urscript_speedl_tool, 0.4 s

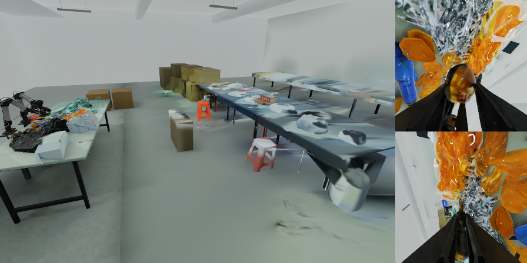R -2237 898 2731, 88 39 26, -36 92 -17, 14. L -2256 892 2780, 79 58 -20, 61 -76 22, 46. Camera 1052, 0 39 92, 100 0 0

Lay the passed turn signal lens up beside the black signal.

speedl(in_tool([0.000, -0.001, 0.001, 0.00, 0.00, 0.00]), a=5) # right
rq_move(255) # right
speedl(in_tool([-0.001, 0.000, 0.000, 0.01, -0.01, 0.00]), a=5) # left
rq_move(255) # left
